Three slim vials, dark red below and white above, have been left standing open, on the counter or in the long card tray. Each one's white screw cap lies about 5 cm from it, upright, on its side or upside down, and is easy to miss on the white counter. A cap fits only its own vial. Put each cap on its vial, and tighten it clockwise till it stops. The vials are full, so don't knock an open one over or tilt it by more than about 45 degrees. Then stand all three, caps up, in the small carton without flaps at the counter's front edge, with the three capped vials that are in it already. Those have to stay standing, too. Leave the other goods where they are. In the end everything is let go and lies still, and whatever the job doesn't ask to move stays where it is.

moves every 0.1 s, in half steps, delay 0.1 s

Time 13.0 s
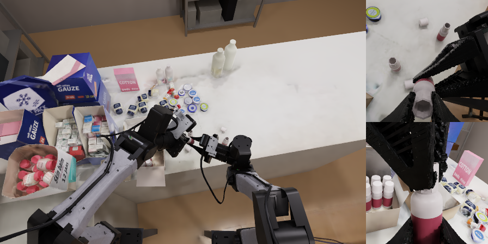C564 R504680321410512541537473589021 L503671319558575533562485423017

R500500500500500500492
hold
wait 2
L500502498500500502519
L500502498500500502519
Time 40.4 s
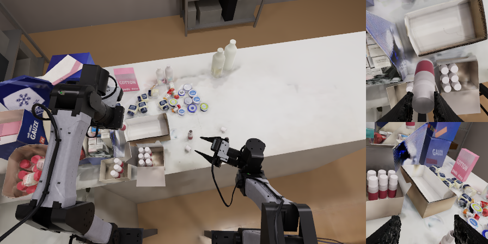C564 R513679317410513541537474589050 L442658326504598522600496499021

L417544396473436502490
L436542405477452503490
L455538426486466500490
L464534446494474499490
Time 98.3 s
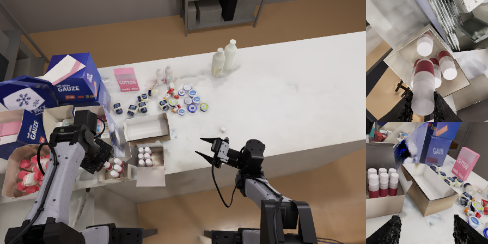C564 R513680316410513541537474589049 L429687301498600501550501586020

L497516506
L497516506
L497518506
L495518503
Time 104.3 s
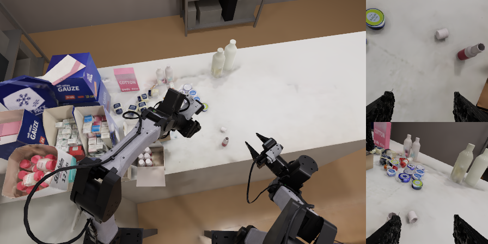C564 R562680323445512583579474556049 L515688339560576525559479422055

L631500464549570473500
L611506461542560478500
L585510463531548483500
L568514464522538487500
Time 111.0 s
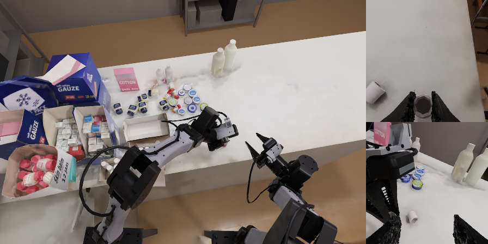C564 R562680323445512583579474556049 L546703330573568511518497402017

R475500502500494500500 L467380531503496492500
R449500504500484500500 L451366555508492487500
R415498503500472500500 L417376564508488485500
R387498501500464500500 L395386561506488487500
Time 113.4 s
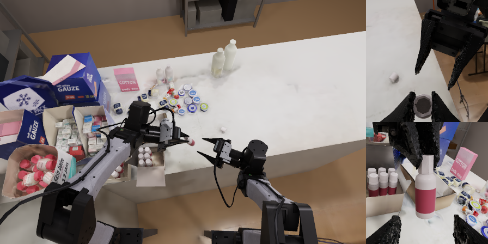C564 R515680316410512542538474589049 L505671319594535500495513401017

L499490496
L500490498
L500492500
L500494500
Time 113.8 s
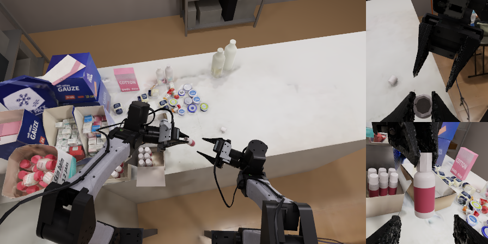C564 R515680316410512542538474589049 L504671318594533499494513401017

L500494502
L500494502
L500496502
L500496502
L500496502
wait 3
R484492522504506499500
R471484542510510498500
R456494538506506499500
R453498531502504498500
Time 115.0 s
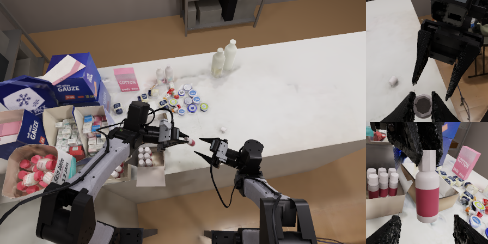C564 R512681317410513542538475589049 L504670318595533499494514401017

R466492521504502501493
R476484514506500501493
R489478517508500501489
R494478515508500501493
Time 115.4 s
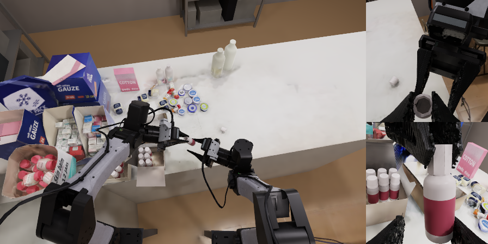C564 R506684318410515541538477590041 L504670318595532499494514401017

R494478513508498501500
R495478509508498501500
R495478509508498501500
R495478509508498501500
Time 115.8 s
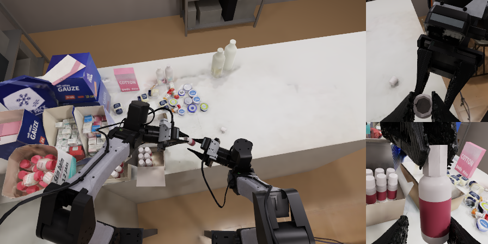C564 R506684319411515542538477589036 L504670318595533499494514401017

R496482510508498501493
R499486506506498501493
R500492502
hold
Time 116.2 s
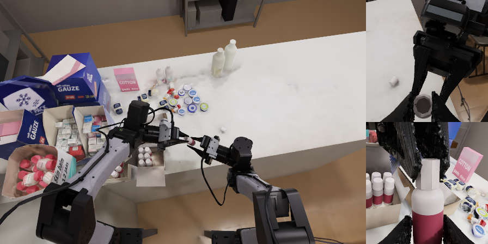C564 R505681320410513542538474589030 L504670318595533499494514401017

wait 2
R500500498500500500492
R500500498500500500492
R500500498500500500484
R500500498500500500486
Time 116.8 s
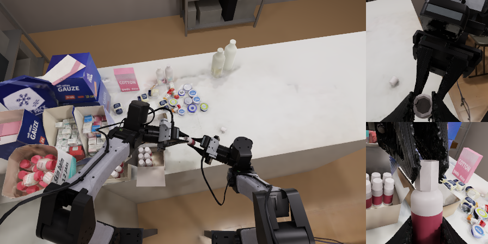C564 R505681320410513542538474589022 L504670318595533499494514401017

R500500498500500500487
R500500498500500500492
R500500498500500500492
R500500498500500500492
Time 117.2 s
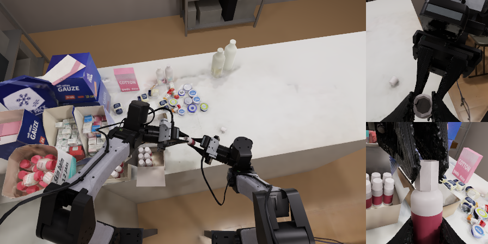C564 R505681320410513542538474589021 L504670318595533499494514401017

hold
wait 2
L500502500500500500519
L500500500500500500519
L500500500500500500511
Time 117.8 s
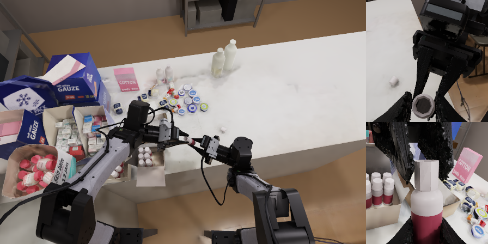C564 R505681320410513542538474589021 L504670318595533499494514401029

hold
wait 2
L489472490
L479444481496500501500
R524502512500508500490 L482446497499500504500
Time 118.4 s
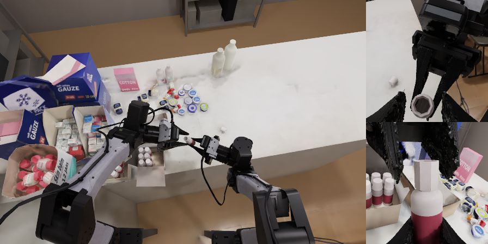C564 R505681320410513542538474589021 L504669318594533499494514401035

R550502528500516500490 L492464515501500506500
R587502542500528500490 L511512534500502510500
R611502552500536500490 L524550552498500512500
R628496552502540500490 L546594568491502519515
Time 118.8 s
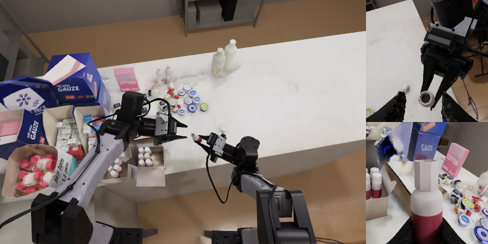C564 R511681323413513548544474586021 L503658320594533501494521402035

R634490551504542501490 L559618574486502522515
R635486545504540499490 L574632568482506526507
R631482541506538499490 L576642560478506527500
R619484531506534499490 L576644556477506529500
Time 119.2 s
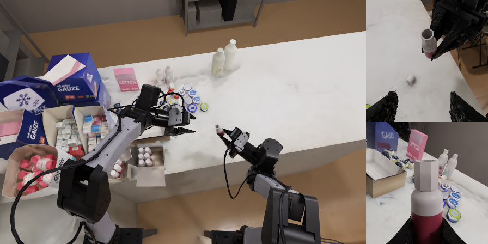C564 R533681330427512568563473573021 L510671332591540499492516402049

R606490520504530499490 L575644550477506529500
R585496513502524500490 L572636542480506527500
R571498511500520500490 L570630533482506526500
R540508504498512502490 L559616523482506524500
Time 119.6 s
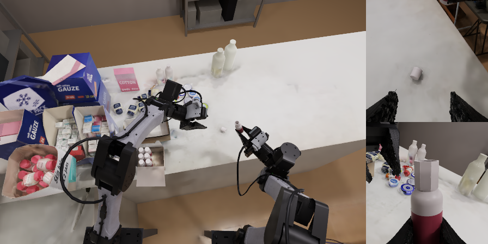C564 R551679333441511580575471559021 L523688343586550493487508401049

R521520497493506503490 L550604516485506520500
R509520497493504503490 L538590506483506516500
R507520497493502503490 L533578499484506512500
R506518499493502503490 L523570497486504510500
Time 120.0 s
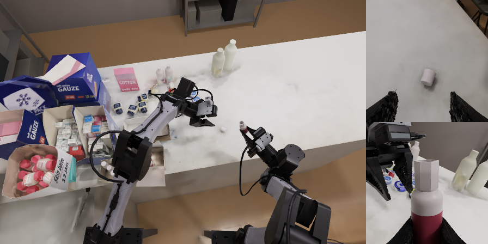C564 R555679333445511582578472556021 L534698350583555489483506402049

R506516499493502503490 L518566499489502508500
R506516501493502503490 L510572489487502508500
R506516501493502503490 L504578484484502510500
R506516501493502503490 L503574480484502510500
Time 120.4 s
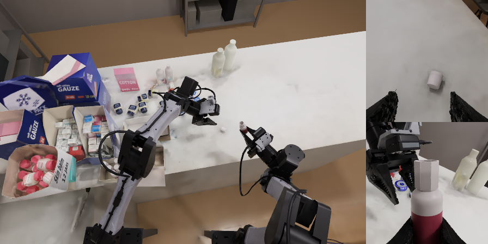C564 R555680333445511583578472556021 L536700352582555489483506402049

R504514501495502503490 L503568482486502510500
R502510500 L503558482489502508500
R500506500 L505554483489502506500
L504554484489502506500
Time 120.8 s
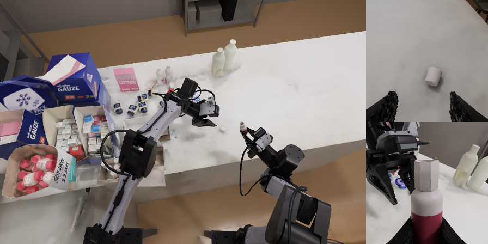C564 R556682333445513583579474556021 L535703352582556488483504402049

L505554483489502506500
L502548484489502506500
L502532488493502505500
L501512494
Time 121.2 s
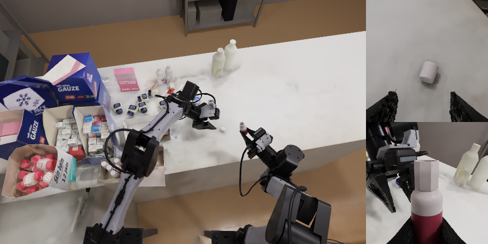C564 R556682333445513583579475556021 L536708351581557485482500402049

hold
L500494502
L500496502
hold
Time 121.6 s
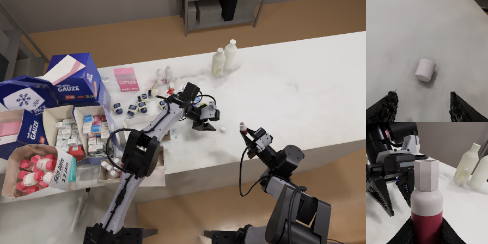C564 R556682333445513583579475556021 L536710350580558484482498402049

hold
hold
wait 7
L519512505504496499500
L537526510507494495500
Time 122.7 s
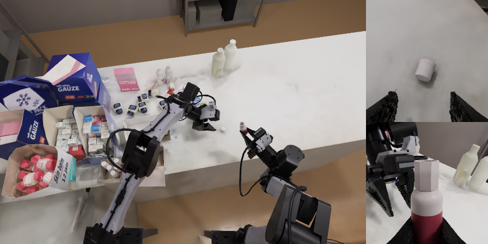C564 R556682333445512583579474556021 L536710350580558484481499402049

L546532503505496497500
L547538495
L538548488494496501500
L532544489493496503500
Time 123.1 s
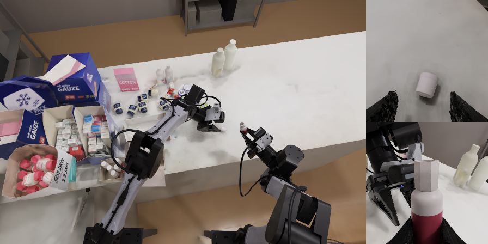C564 R556682333445512583579474556021 L542712349580558485481501402049

L521528495496496501500
L514518498
L512510504
L509508507
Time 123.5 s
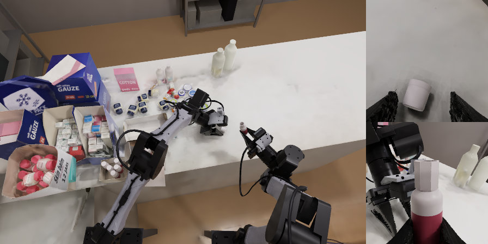C564 R556682333445512583579474556021 L545716347579559484481498402049

L507508505
L507508505
L507508505
L507508505
L506508503
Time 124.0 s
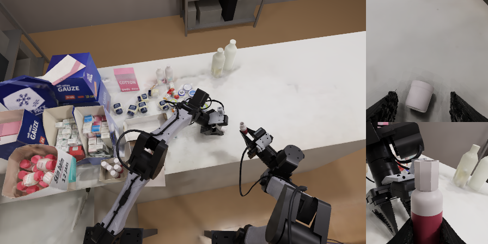C564 R556682333445512583579474556021 L545715347579559484482499402049

L504510501
L500512498
L499512496
L497510495
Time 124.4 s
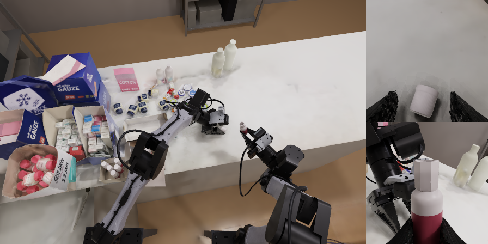C564 R556682333445512583579474556021 L546716348580558486483500402049

L497508495
L496504497
L498502498
hold
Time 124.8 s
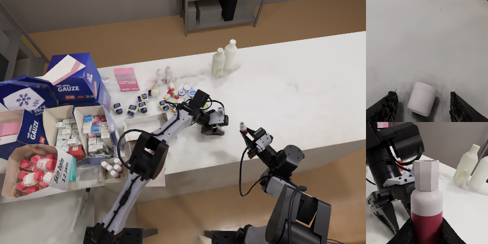C564 R556682333445512583579474556021 L546717347580558485483499402049

hold
L498500500498502500492
L500500500498502500492
L500498500500502500484
L500494500500500500484
L498494500498500500484
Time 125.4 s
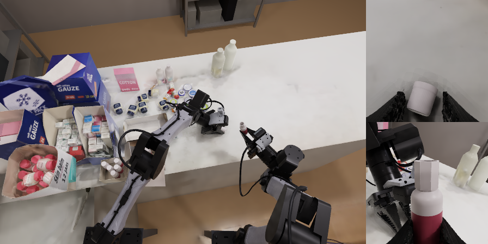C564 R556682333445512583579474556021 L546717348580558485483499402032

L498494500498500500484
L498494500500500500484
L500494500500500498485
L500494500500500498492
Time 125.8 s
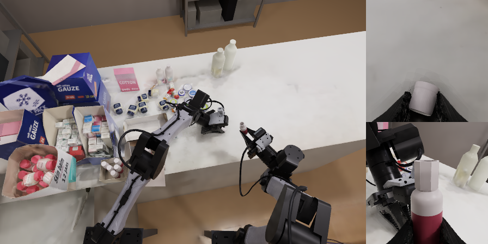C564 R556682333445512583579474556021 L546717347580558485483498402025

L500494500500500500492
L497472495498500502492
L495450493496500501490
L498442498500500500490
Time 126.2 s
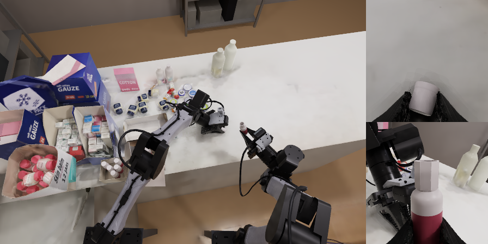C564 R556682333445512583579474556021 L545717347579559484483497402025

L505436507505500497490
L507440509507500495490
L507446509509502493490
L503460505507502495490
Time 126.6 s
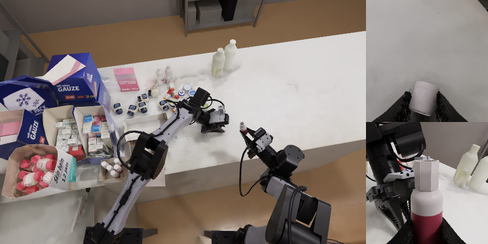C564 R556682333445512583579474556021 L545714347579559483483495402025

L503462505507500495490
L505462507507500495490
L505462507507500495490
L503462505507500495490
L503462505507500495490
L503466505505500495490
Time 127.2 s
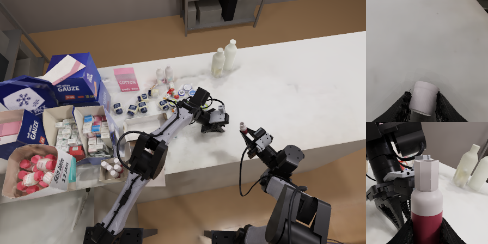C564 R556682333445512583579474556021 L545713347579559483483496402025

L502478502
L500494500
L500508498
L500510498
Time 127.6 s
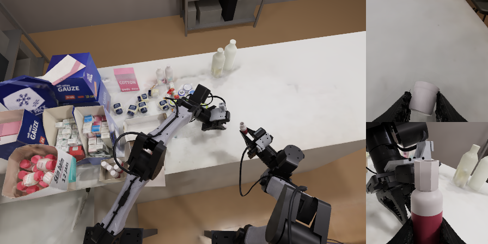C564 R556682333445512583579474556021 L546708348580558485483499402025

L500510498
L500510498
L500508498
L502506500
L502504500
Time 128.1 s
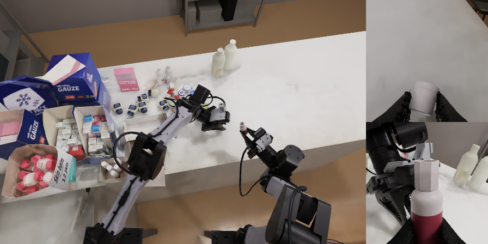C564 R556682333445512583579474556021 L545709347580558485483498402025

hold
hold
L500504500
L500504500
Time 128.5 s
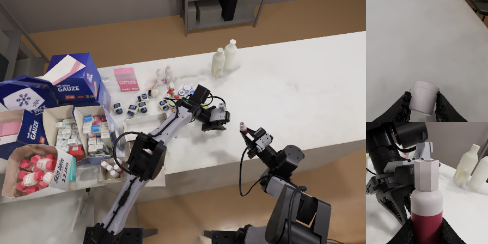C564 R556682333445512583579474556021 L546709347580558485482498402025

L500504500
L500506500
L500506500
L500506500
L500504500
L504494511506494501490
L509484520512486498490
L502476525516474498490
L497458530520466501490
